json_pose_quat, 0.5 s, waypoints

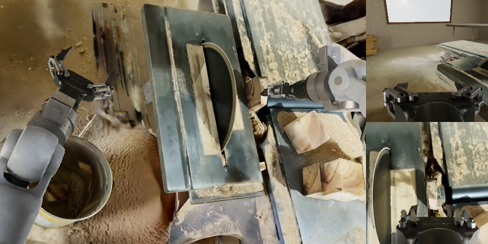R 631 -286 109, 32 2 -95, 26 -96 7, 59. L 537 205 103, 95 -17 -27, -17 -98 0, 102. Camera 80 244 860, 42 -32 -85, 16 -89 42
{"right": {"position": [0.631, -0.286, 0.109], "rotation": [0.014, 0.977, 0.133, 0.163], "gripper": 0.059}, "left": {"position": [0.537, 0.205, 0.103], "rotation": [0.052, 0.795, -0.070, 0.601], "gripper": 0.102}}

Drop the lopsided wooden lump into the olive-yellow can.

{"right": {"position": [0.667, -0.284, 0.057], "rotation": [-0.009, 0.975, 0.133, 0.176], "gripper": 0.063}}
